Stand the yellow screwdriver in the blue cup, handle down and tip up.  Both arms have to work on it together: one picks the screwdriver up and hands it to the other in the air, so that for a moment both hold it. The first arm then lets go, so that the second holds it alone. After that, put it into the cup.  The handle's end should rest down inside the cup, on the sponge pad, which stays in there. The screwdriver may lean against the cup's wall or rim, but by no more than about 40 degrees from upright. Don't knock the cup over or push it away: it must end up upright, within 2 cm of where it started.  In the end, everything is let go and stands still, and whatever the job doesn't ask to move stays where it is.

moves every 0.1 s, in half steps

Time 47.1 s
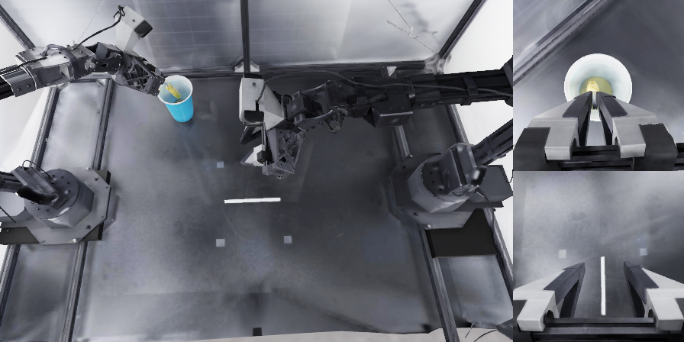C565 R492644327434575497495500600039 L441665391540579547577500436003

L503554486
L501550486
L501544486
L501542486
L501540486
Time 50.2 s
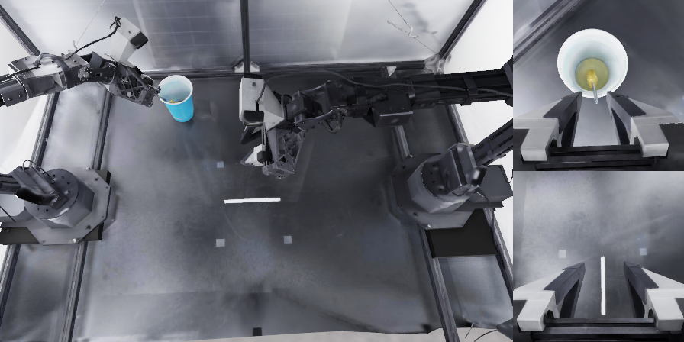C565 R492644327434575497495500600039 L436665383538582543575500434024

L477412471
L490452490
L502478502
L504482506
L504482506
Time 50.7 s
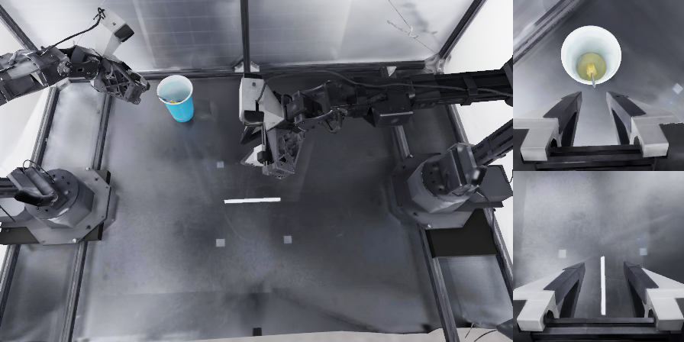C565 R492644327434575497495500600039 L434659380538582543575500434024

L504482506
L504488504
L502492502
L500496502
hold
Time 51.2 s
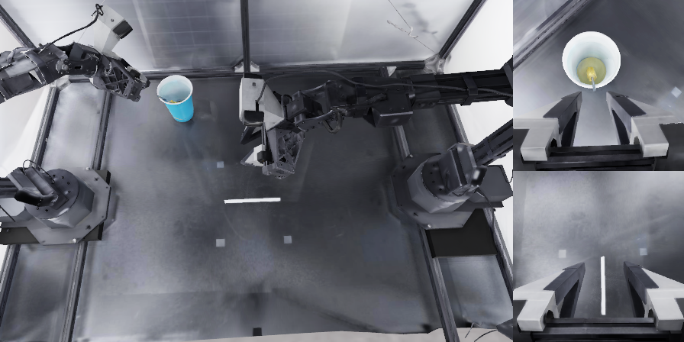C565 R492644327434575497495500600039 L435657380539581544575500434024

hold
hold
hold
hold
hold
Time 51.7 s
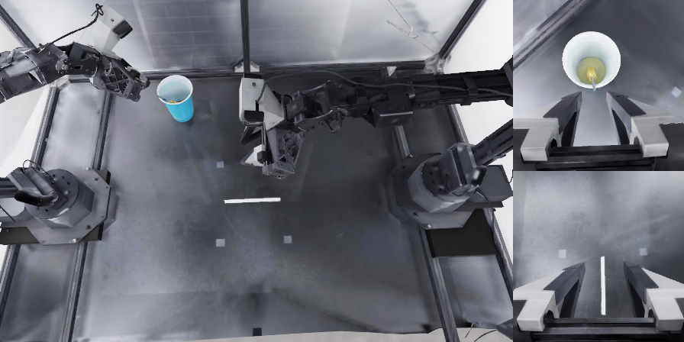C565 R492644327434575497495500600039 L435657380539581544575500434024

hold
hold
hold
hold
hold
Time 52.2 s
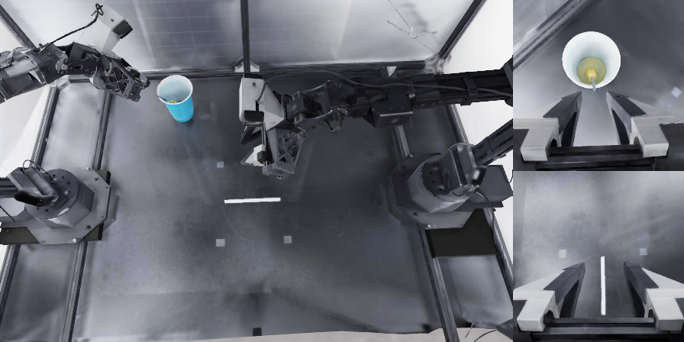C565 R492644327434575497495500600039 L435657380539581544575500434024

done
